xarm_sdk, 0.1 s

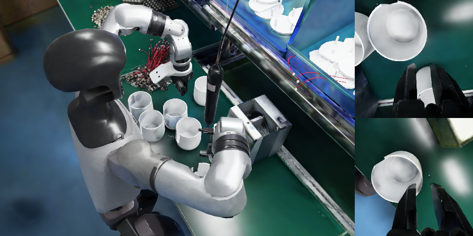R 212 -153 105, 8 11 -99, 82 -58 1, 17. L 264 137 107, 1 2 -100, 16 99 2, 16. Camera -65 -434 815, 30 54 -79, 87 -48 0
right.set_servo_cartesian([212.0, -153.4, 105.1, 179.7, -7.9, 54.7])
right.set_gripper_position(181)
left.set_servo_cartesian([264.2, 137.1, 107.0, 179.0, 0.6, 170.6])
left.set_gripper_position(169)

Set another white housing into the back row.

right.set_servo_cartesian([211.8, -153.6, 105.1, 179.6, -7.8, 54.8])
right.set_gripper_position(185)
left.set_servo_cartesian([279.4, 143.0, 106.6, 179.6, -0.2, 199.1])
left.set_gripper_position(175)
